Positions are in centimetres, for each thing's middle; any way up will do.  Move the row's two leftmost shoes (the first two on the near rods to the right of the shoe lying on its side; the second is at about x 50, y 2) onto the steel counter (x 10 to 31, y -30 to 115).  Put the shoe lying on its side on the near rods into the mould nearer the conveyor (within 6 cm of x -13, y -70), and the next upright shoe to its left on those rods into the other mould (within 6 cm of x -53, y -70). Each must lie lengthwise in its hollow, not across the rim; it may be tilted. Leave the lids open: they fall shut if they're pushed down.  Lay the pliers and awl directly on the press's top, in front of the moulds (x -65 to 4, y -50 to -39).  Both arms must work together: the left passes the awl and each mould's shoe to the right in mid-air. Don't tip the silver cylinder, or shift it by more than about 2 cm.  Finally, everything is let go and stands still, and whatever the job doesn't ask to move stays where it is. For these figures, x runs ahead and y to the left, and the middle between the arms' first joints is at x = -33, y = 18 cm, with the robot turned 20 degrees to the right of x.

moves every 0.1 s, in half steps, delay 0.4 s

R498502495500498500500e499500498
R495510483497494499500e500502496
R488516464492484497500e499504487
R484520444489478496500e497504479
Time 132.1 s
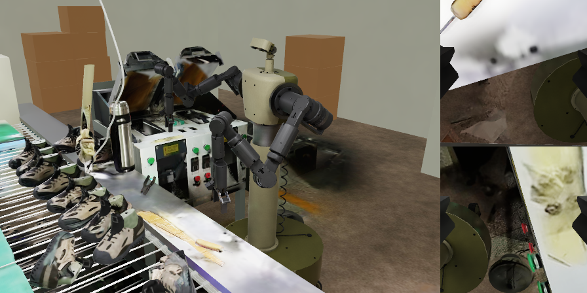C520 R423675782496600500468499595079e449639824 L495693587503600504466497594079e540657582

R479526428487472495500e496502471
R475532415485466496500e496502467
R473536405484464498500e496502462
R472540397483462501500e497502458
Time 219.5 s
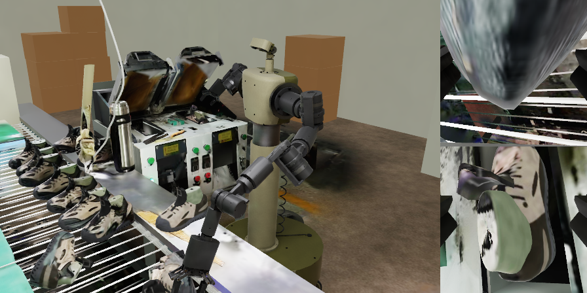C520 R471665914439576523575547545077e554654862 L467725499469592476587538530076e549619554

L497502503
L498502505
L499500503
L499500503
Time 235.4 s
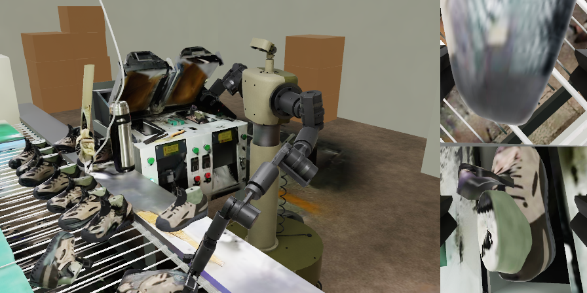C520 R471665914439576523575547545077e554654862 L465726511459591501509503600076e551621553

L496500500
L496502502
hold
L498500501500500500460
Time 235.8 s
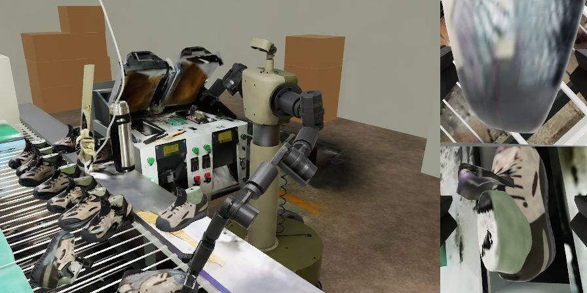C520 R471665914439576523575547545077e554654862 L464726511458591500510504599076e551621553

L498500501500500500460
L500500500500500500460
L500500500500500500460
L500500500500500500460
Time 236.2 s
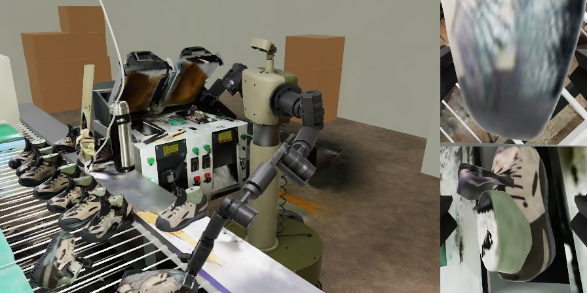C520 R471665914439576523575547545077e554654862 L463726511458591500509504599075e550621554

hold
hold
hold
hold
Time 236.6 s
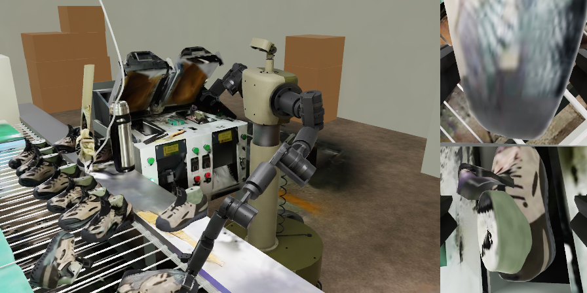C520 R471665914439576523575547545077e554654862 L463726511458591500509504599073e550621554

L507496506
L515492513
L513492510
L512496508
L513498510
L513498510
L510498507
L510498507
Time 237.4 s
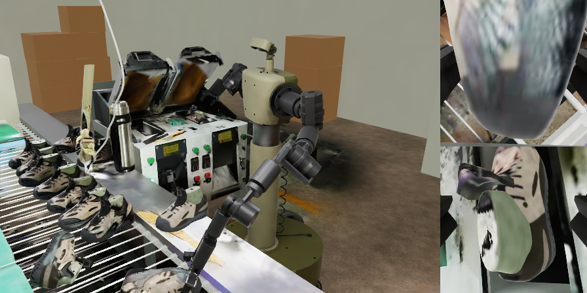C520 R471665914439576523575547545077e554654862 L466726513459591500509504599073e554617551

L510498507
L510498507
L507500506
L507500506
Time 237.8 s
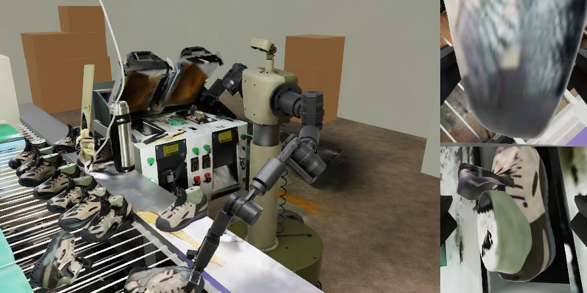C520 R471665914439576523575547545077e554654862 L468725515459591500509504599073e558615549

L507500506
L506500504
L506500504
L503500503
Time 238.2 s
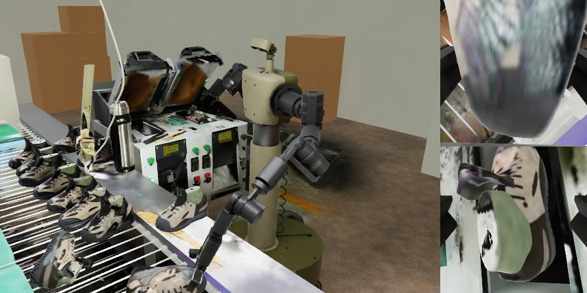C520 R471665914439576523575547545077e554654862 L470725517459591500509504599073e560613548

L503502503
L505502502
L505502502
L504502505
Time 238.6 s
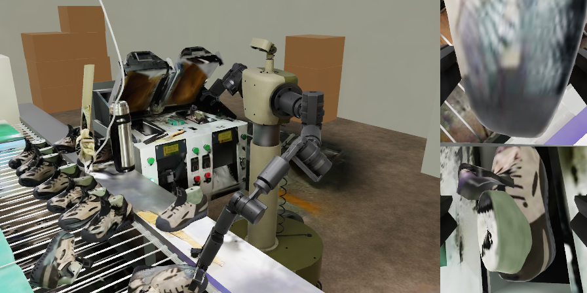C520 R471665914439576523575547545077e554654862 L471725518458591500509504600073e562612547

L504502505
L503502503
L503504503
L504504505
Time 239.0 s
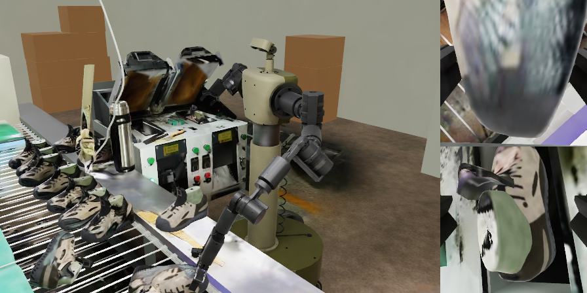C520 R471665914439576523575547546077e554654862 L472725518458591500509504600073e563612547

L504502505
L503502503
L503502501499502498514
L503500501499502498505
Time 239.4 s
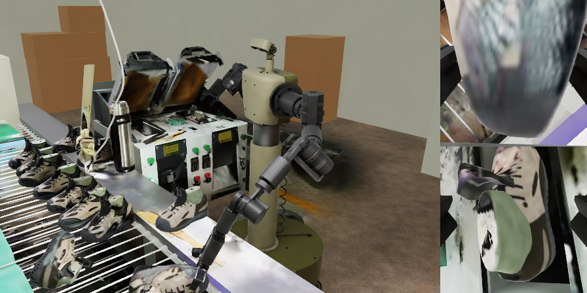C520 R471665914439576523575547546077e554654862 L472725518458591500508504600073e564612547

L503500501500500500505
hold
hold
hold
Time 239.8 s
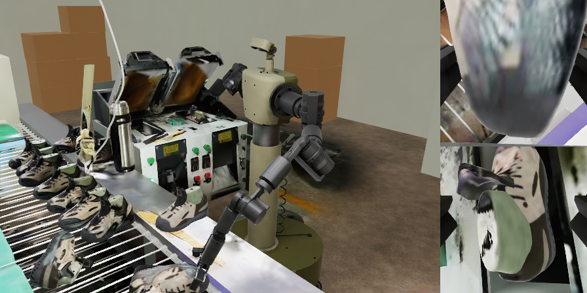C520 R471665914439576523575547546077e554654862 L472725519458591500509504600073e564612546

hold
L499502503511500500500
L499502503522498501500
L500504504527496501500
L501504506527496501500
L499504507515498500460
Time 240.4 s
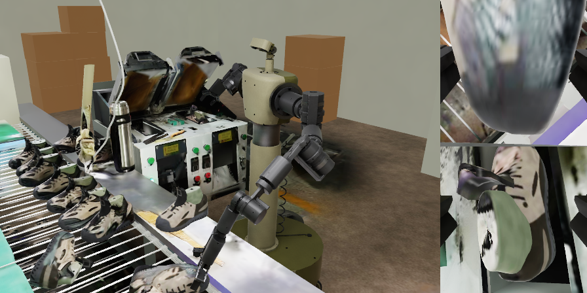C520 R471665914439576523575547546077e554654862 L473726519459591501509503600075e563613547

L498504505504500500460e485518511
L500502500500500500460
L501502502502500499460
L498500501502500499460
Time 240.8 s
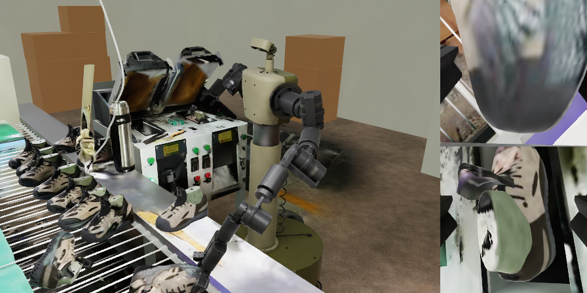C520 R471665914439576523575547546077e554654862 L473726519458589516507486599073e558621550

hold
hold
hold
hold
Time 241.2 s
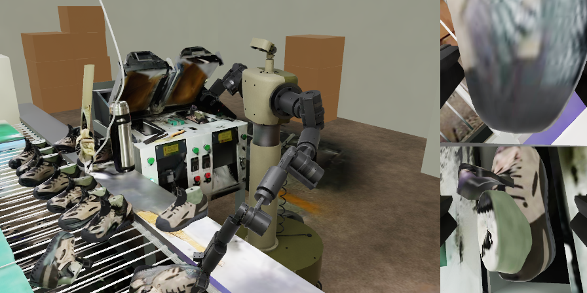C520 R471665914439576523575547546077e554654862 L473726519458589517507485599071e556623552

L496488502495502493490
L495478502493502488490
L489470500494502485490
L492478501495502489490
L494486501484508498490
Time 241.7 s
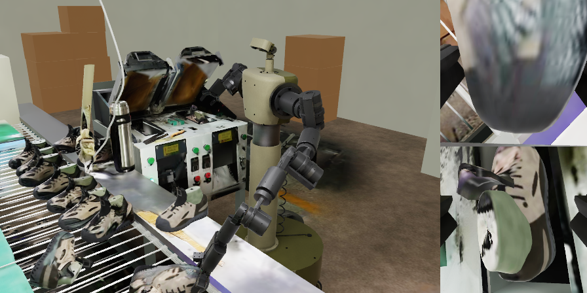C520 R471665914439576523575547546077e554654862 L473726519459590517507485599071e555623552

L494488496471514504490
L490484491466518506490
L487484490466518508490
L486486489467518510490
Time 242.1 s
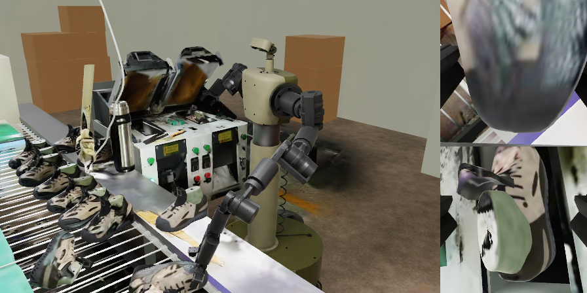C520 R471665914439576523575547546077e554654862 L473723520467594512507490599071e552617552

L485486487467520510490
L487488486469520509490
L487490486469520509490
L485492485470520511490
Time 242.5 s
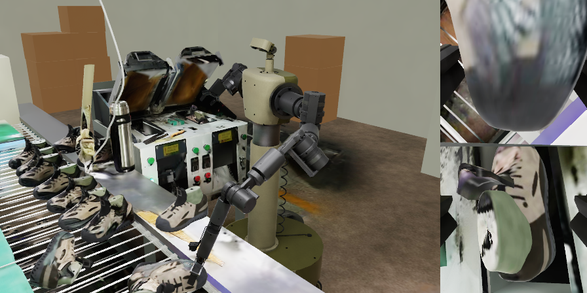C520 R471665914439576523575547546077e554654862 L472721519464593494520514597071e560606547

L485492485471520513490
L485494487473520514490
L486494489473522512490
L486494489472522515490e376438555
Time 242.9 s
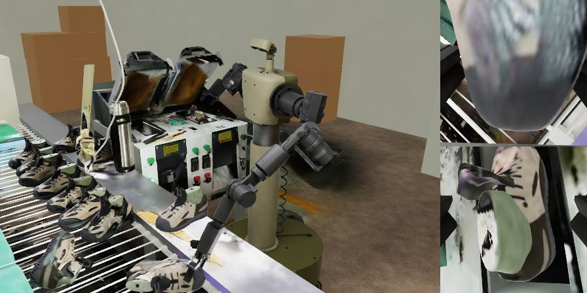C520 R471665914439576523575547546077e554654862 L470720516456588479532536588071e562601546

L484492489470524516490e386466555
L483482466464520522490e426504535
L491492469471516519490
L491506484479520518460
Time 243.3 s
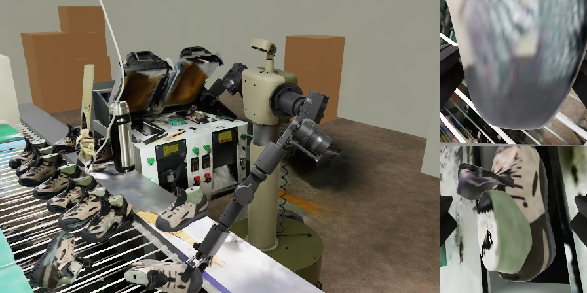C520 R471665914439576523575547546077e554654862 L468720514445579472539554575070e556596548

L489508485480522520460
L494510485481520521460
L494512487482520523490
L494514487482522523490
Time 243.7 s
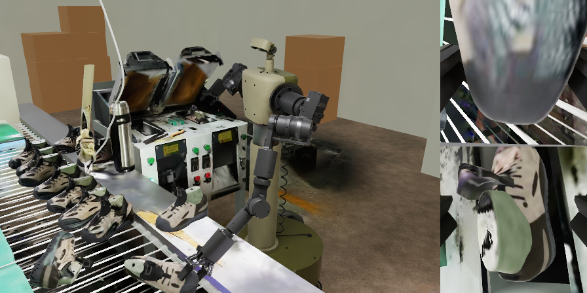C520 R471665914439576523575547546077e554654862 L465720510431564467543573553069e543598554

L497518488482522523490
L497520488485522524490
L495520489485522524490
L498512496490512513514
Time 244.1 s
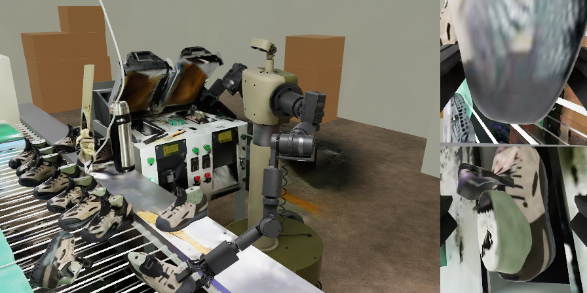C520 R471665914439576523575547546077e554654862 L462721507416547471536587534069e546615554

L507514506498502501509
L498500501500500500509
L498500501500500500507
hold
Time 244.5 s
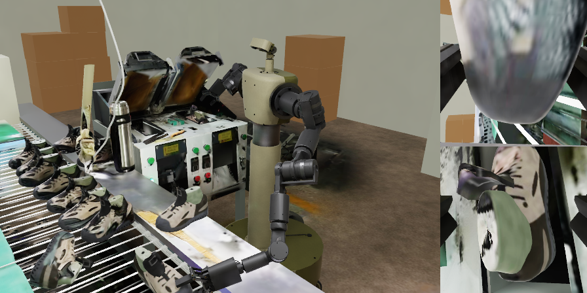C520 R471665914439576523575547546077e554654862 L460723503406528480524595520069e552639558

hold
hold
hold
L510500493
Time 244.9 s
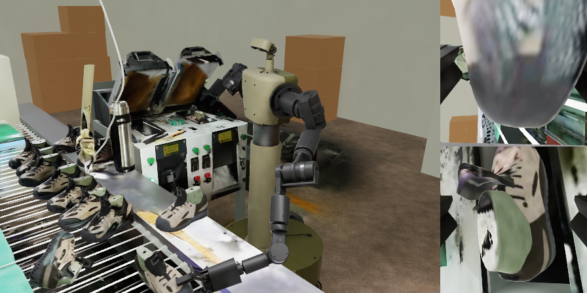C520 R471665914439576523575547546077e554654862 L460723503406527480524595518075e553642559

L520502485
L522502481500496500500
L524504481
L515500485
L518504486499498498500
L521502482
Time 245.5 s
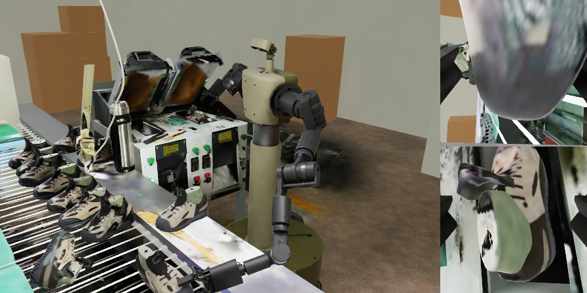C520 R471665914439576523575547546077e554654862 L462723502406527480523595520075e554642559

L523502479499496498500
L524502481
L519500483498496501500
L519494489
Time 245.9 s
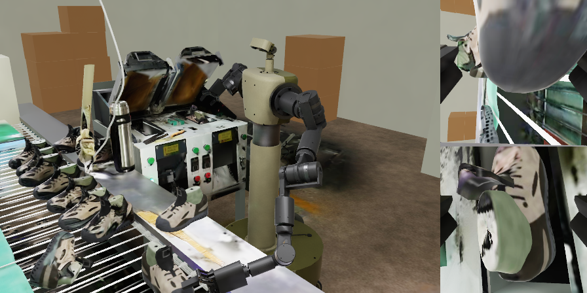C520 R471665914439576523575547546077e554654862 L465723499406527478522595521075e556643558

L520486491499494498500
L520480491500494500500
L516474491501494502500e512460477
L520478491500494500500e516460478
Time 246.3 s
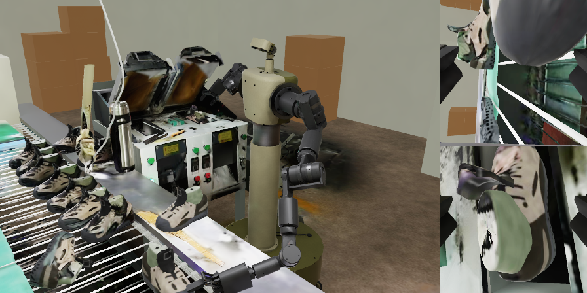C520 R471665914439576523575547546077e554654862 L470723495407527476522595521075e558642557

L518476492500494500500
L518478492500494500500
L517478490498494501500
L510488493
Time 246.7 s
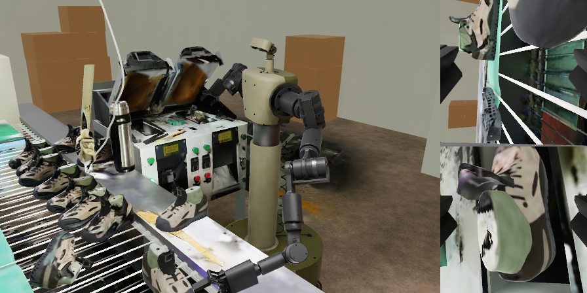C520 R471665914439576523575547546077e554654862 L475720494408528472522595522075e559635553

L501496497
hold
hold
L499500498e500498500
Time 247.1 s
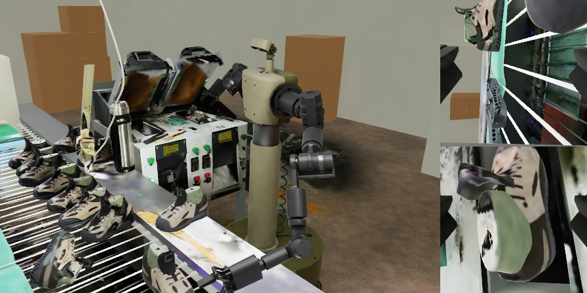C520 R471665914439576523575547546077e554654862 L478716492409528468521595522075e561628549

L496498486499496498500e497496499
L492498473496492495500e494492501
L488496462493488494500e491490500
L487496451492484492500e489490500
L486496443494482492500e487486501
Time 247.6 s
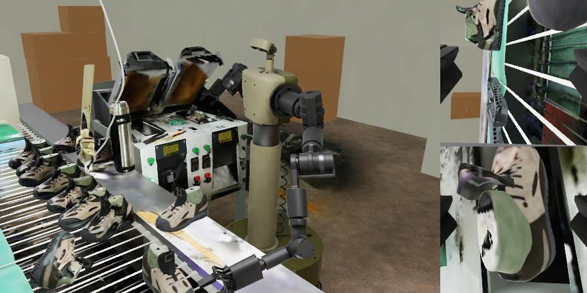C520 R471665914439576523575547546077e554654862 L478716492410528467521595522075e562628549

L486496438495480489500e486484502
L487494436494478487500e483480501
L488494438498476486500e481478502
L489496441501476482500e481474502
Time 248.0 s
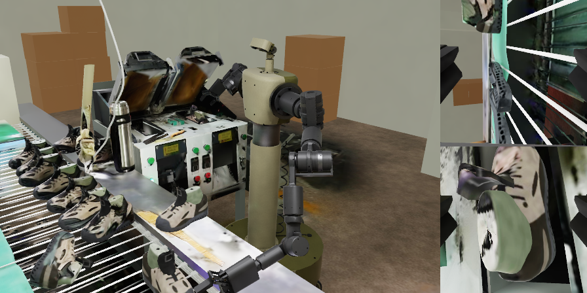C520 R471665914439576523575547546077e554654862 L476716483415531457524595520075e560625549

L493496449503476481500e481474502
L496498460507478482500e482474504
L495502474512480482500e480472504
L493502488515482480500e480470504
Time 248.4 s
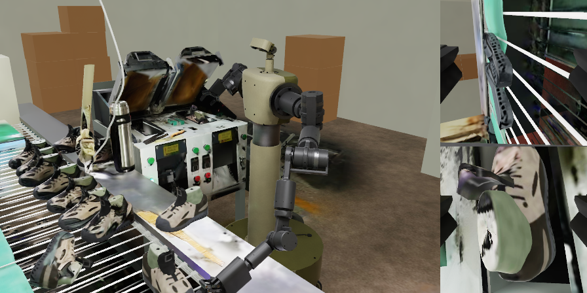C520 R471665914439576523575547546077e554654862 L474715469427538443531592522075e556621550

L490504507520484480500e482468504
L485502526522488481500e483466505
L480502544528492483500e483466505
L476498559530496484500e485466506
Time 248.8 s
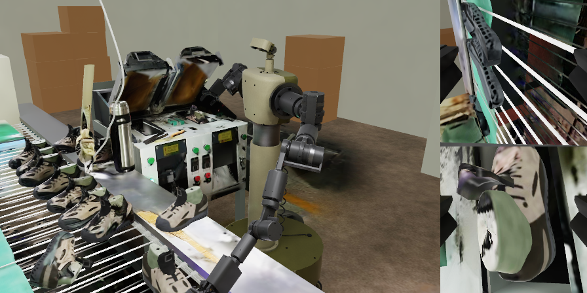C520 R471665914439576523575547546077e554654862 L474716462444552436540585533075e552615550

L473492573530502484500e485464506
L465486590532504488500e487464506
L463480599533510490500e488466507
L464472606533514490500e490466507
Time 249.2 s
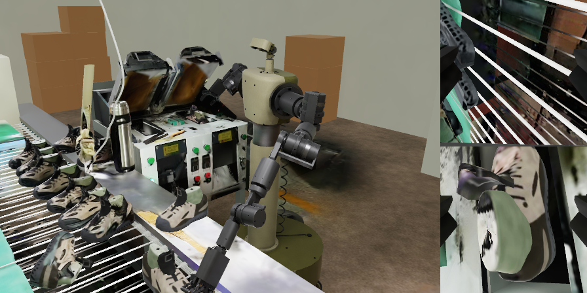C520 R471665914439576523575547546077e554654862 L471717469457570443549571551075e549608551

L463464608533514494500e492468506
L464458608529516496500e494470507
L467456604527516497500e494474507
L471454598525518498500e494476507
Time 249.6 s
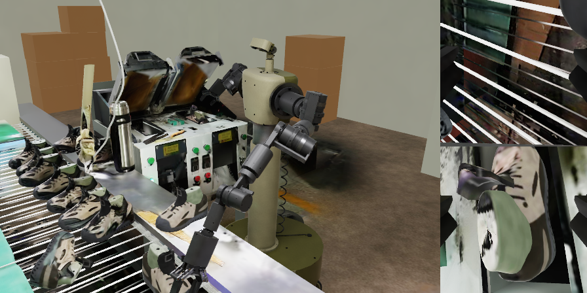C520 R471665914439576523575547546077e554654862 L464714488463585464558552563075e546601553

L476454589522518499500e496478506
L481458576518516501500e497482503
L485464559516512502500e497486503
L491474543512510501500e497492503
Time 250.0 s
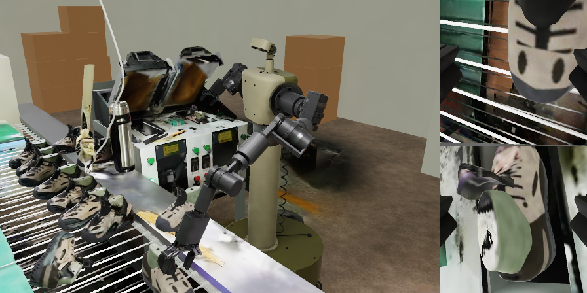C520 R471665914439576523575547546077e554654862 L458705511463592487567536565075e545595554

L493484525504506500500e499494503
L498494510e500498500
hold
hold
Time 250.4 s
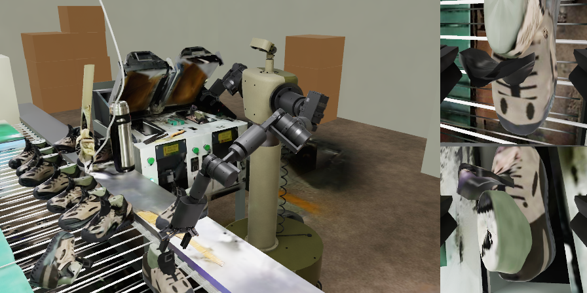C520 R471665914439576523575547546077e554654862 L454697525462592503574528561075e544592555

hold
hold
L493510499499500498500
L488520499498498495500
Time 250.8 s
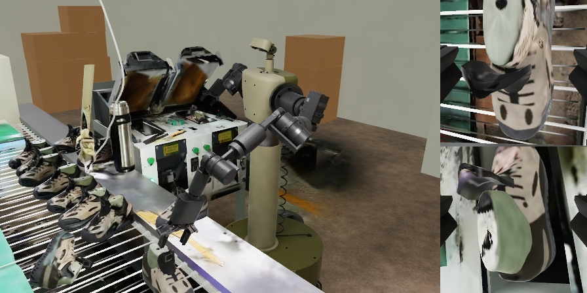C520 R471665914439576523575547546077e554654862 L453696527462592505575527560075e544592556

L487526499497498493500
L487526499497500493500
L487526501497500493500
L492518501
L493518503
L492524501
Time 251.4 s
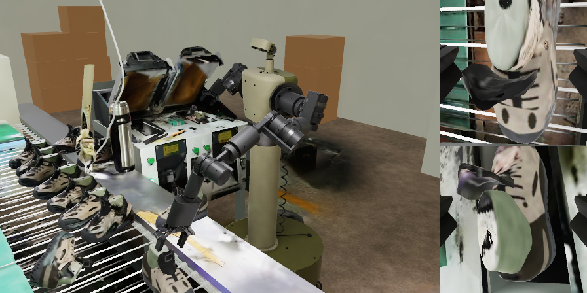C520 R471665914439576523575547546077e554654862 L451699527465594503575526561075e539595558

L492528501
L492528501
L493530503
L493526503
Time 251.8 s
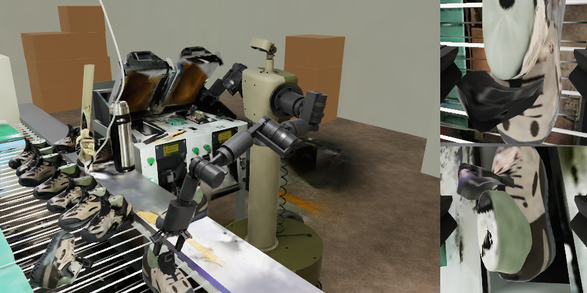C520 R471665914439576523575547546077e554654862 L449703527468595502576525561075e534601562

L496514502501500497470e487534515
L499506503501500497470e493518510
L499502503500500500477
Le508496494
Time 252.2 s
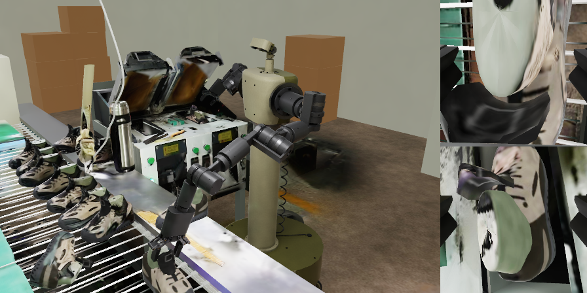C520 R471665914439576523575547546077e554654862 L447709527468595502576525561075e531608564

hold
hold
hold
L510500507
